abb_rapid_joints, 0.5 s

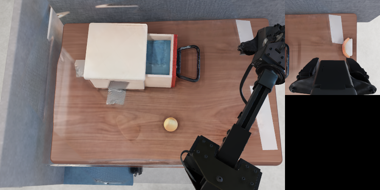R joints -30 37 -26 17 62 -35, 433 -213 107, 32 2 -95, 2 -100 -1, 51. Camera 149 1 765, 25 6 -96, 3 -100 -6
MoveAbsJ [-30.2,36.9,-25.8,16.9,62.3,-35.3], vmax, fine, tool0;
g_MoveTo 51.2;

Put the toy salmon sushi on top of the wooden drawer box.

MoveAbsJ [-33.4,42.6,-28.4,20.4,58.3,-41.2], vmax, fine, tool0;
